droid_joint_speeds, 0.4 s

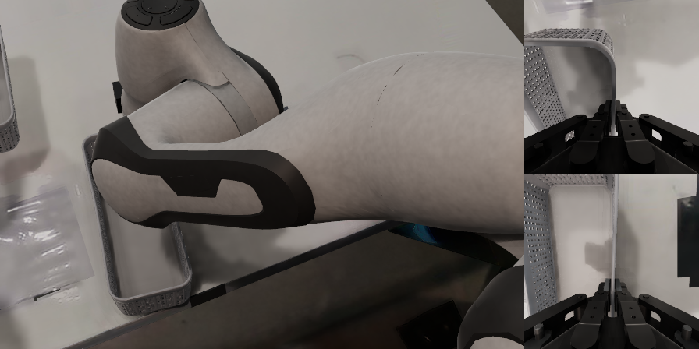R joints 6 37 18 -95 -8 130 -18, 637 8 47, -2 7 -100, -2 -100 -7, 4. L joints 15 40 -20 -82 16 144 126, 817 245 143, 41 -4 -91, 0 100 -4, 4. Camera 144 43 859, 52 -16 -84, -29 -96 0

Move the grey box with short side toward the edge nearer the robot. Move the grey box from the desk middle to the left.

[-0.02, 0.00, 0.02, -0.01, -0.01, 0.01, 0.01, 0.65, 0.00, 0.00, 0.00, 0.00, 0.00, 0.00, 0.00, 1.00]
